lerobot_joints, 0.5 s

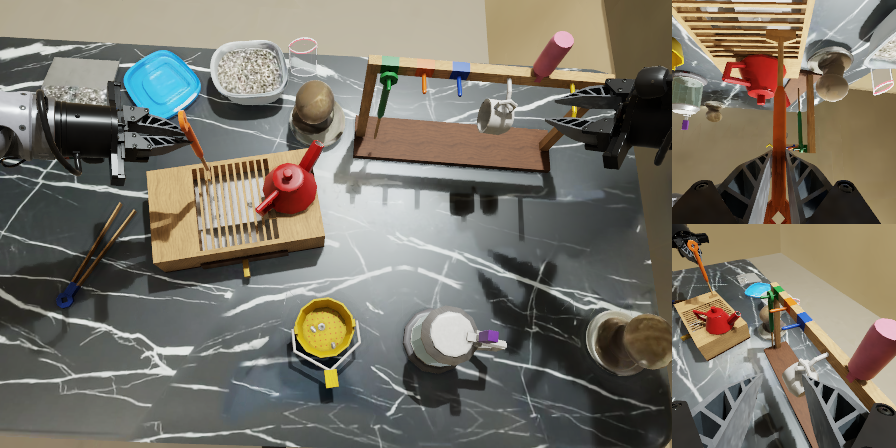R joints 13 -19 -26 -72 68 6 60, 509 -301 292, 40 71 -58, 87 -50 0, 31. L joints -1 -31 30 -69 102 16 63, 481 193 231, 17 -89 -42, 98 20 -2, 10. Camera 164 3 854, 30 -3 -95, 3 -100 4
{"right_j1.pos": 12.9, "right_j2.pos": -19.0, "right_j3.pos": -26.3, "right_j4.pos": -71.9, "right_j5.pos": 68.5, "right_j6.pos": 6.2, "right_j7.pos": 59.7, "right_grip.pos": 38, "left_j1.pos": -1.1, "left_j2.pos": -30.6, "left_j3.pos": 30.1, "left_j4.pos": -69.3, "left_j5.pos": 102.1, "left_j6.pos": 16.5, "left_j7.pos": 63.5, "left_grip.pos": 12}

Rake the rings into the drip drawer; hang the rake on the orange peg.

{"right_j1.pos": 12.9, "right_j2.pos": -19.0, "right_j3.pos": -26.3, "right_j4.pos": -71.9, "right_j5.pos": 68.5, "right_j6.pos": 6.2, "right_j7.pos": 59.7, "right_grip.pos": 39, "left_j1.pos": 0.3, "left_j2.pos": -31.8, "left_j3.pos": 30.3, "left_j4.pos": -67.9, "left_j5.pos": 102.2, "left_j6.pos": 17.7, "left_j7.pos": 62.9, "left_grip.pos": 0}
